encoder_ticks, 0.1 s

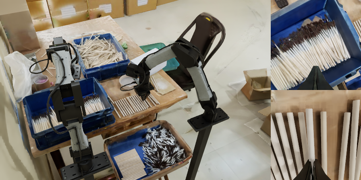R joints 38 120 78 -47 0 38, 297 -97 22, 2 1 -100, 0 -100 -1, 5. L joints -7 83 87 -72 7 17, 314 268 271, 37 -17 -91, -43 -90 0, 0. Camera -587 363 981, 68 -31 -67, -42 -91 0
2481,3408,2935,1510,2049,2482,5,1966,2987,3039,1233,2132,2237,0

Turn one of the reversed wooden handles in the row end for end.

2480,3420,2932,1509,2049,2485,0,1966,2987,3039,1233,2132,2237,0
